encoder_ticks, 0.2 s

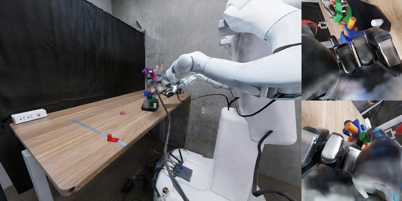R joints -80 4 -4 -133 41 -62 -9, 431 41 159, 41 89 20, -34 -6 94, 14, tips -19 -149 241, -20 -174 242, -5 -143 145, 21 -137 143, 37 -147 131. L joints 93 36 -8 -150 -51 44 20, 405 105 214, 37 -93 -7, 55 28 -78, 31, tips -44 146 231, -43 187 229, -20 155 132, 0 156 130, 15 166 116. Camera 20 779 294, 52 -82 -26, -84 -54 0
1138,2090,2007,538,2518,1342,1951,14,-19,-149,241,-20,-174,242,-5,-143,145,21,-137,143,37,-147,131,3104,2455,1960,344,1472,2545,2272,31,-44,146,231,-43,187,229,-20,155,132,0,156,130,15,166,116

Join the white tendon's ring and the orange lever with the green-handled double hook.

1143,2077,2009,532,2557,1337,1917,0,-19,-149,241,-19,-173,242,-5,-142,145,21,-138,143,37,-147,131,3104,2455,1960,344,1472,2545,2272,34,-44,146,231,-42,186,229,-20,155,132,0,156,130,15,166,116
